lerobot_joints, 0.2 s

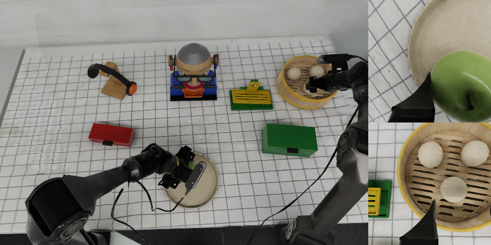R joints -25 123 -102 16 49 -34, 497 -485 104, 46 0 -89, 1 -100 1, 76. L joints -48 100 -55 -9 33 85, 221 19 45, 12 -28 -95, -79 56 -26, 75. Camera 4 3 857, 44 1 -90, -3 -100 -3
{"right_j1.pos": -25.2, "right_j2.pos": 123.0, "right_j3.pos": -102.1, "right_j4.pos": 16.2, "right_j5.pos": 49.4, "right_j6.pos": -34.3, "right_grip.pos": 76, "left_j1.pos": -48.1, "left_j2.pos": 99.6, "left_j3.pos": -54.9, "left_j4.pos": -9.1, "left_j5.pos": 33.1, "left_j6.pos": 85.1, "left_grip.pos": 76}

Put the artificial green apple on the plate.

{"right_j1.pos": -25.2, "right_j2.pos": 123.0, "right_j3.pos": -102.1, "right_j4.pos": 16.2, "right_j5.pos": 49.4, "right_j6.pos": -34.3, "right_grip.pos": 75, "left_j1.pos": -48.1, "left_j2.pos": 99.6, "left_j3.pos": -54.9, "left_j4.pos": -9.1, "left_j5.pos": 33.1, "left_j6.pos": 85.1, "left_grip.pos": 73}
